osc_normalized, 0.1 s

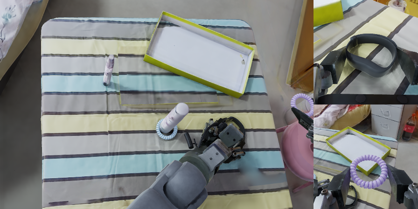R 369 -269 208, 80 33 -50, 38 -92 0, 53. L 378 -190 9, 54 -67 -50, -78 -63 1, 65. Camera 140 201 850, 34 -21 -92, -8 -98 19

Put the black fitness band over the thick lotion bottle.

[0.000, 0.000, 0.000, 0.000, 0.000, 0.000, 0.04, 0.000, 0.000, 0.000, 0.005, -0.010, 0.001, -0.25]
